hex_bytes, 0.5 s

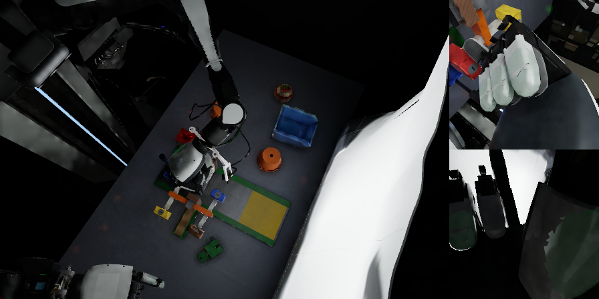R -205 677 -64, 29 90 32, -95 25 15, 95, tips 29 132 73, 30 10 82, 22 75 8, 38 73 -4, 53 71 -16. L -85 740 198, -9 100 1, -84 -8 -54, 33, tips 27 -103 79, 26 -43 82, 19 -74 16, 36 -73 4, 52 -73 -8. Camera 850, 0 93 37, 100 0 0

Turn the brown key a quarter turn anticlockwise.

80080080080080080000080080080080080080080080080080080080080080080081E8326EA7F87F77FF9498008008007FF80C803800800800800800800800800800
